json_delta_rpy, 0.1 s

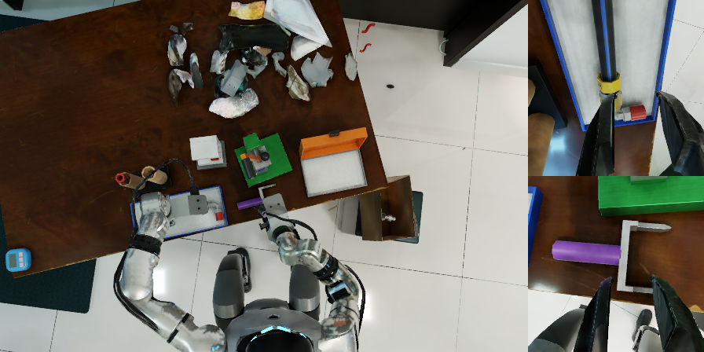R 286 -13 53, 62 25 -74, 28 -96 -9, 28. L 276 253 87, -15 2 -99, -98 -14 15, 30. Camera 261 5 1189, 10 -1 -99, -5 -100 0

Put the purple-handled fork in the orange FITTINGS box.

{"right": {"position": {"x": -1.9, "y": 1.2, "z": -0.7}, "rotation": {"roll": -0.5, "pitch": 1.7, "yaw": -0.8}, "grip": 0.36}, "left": {"grip": 0.40}}
